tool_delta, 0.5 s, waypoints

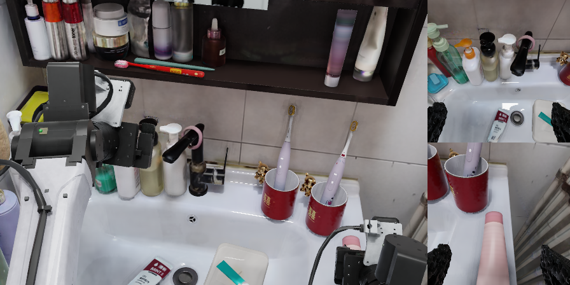R 299 588 473, 21 43 88, 98 -10 -18, 78. L -142 400 553, 14 54 83, 98 1 -17, 94. Camera 717, 2 59 81, 100 -3 0

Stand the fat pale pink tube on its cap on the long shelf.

R445503522504465505501 L500500500
